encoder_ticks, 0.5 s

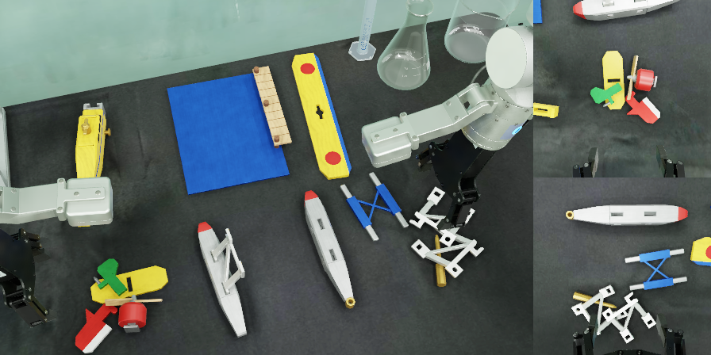R joints 72 50 -79 -79 4 23 79, 460 -243 92, -1 21 -98, 100 6 0, 71. L joints -69 50 75 -84 -1 26 -79, 453 250 96, 1 -21 -98, -100 -2 0, 71. Camera 98 64 821, 51 -12 -85, -23 -97 0
2870,2622,1154,1152,2095,2313,2952,71,1259,2623,2898,1094,2040,2349,1151,71

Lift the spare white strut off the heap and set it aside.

2921,2575,1037,1290,2120,1998,2952,71,1259,2622,2898,1094,2040,2349,1151,71
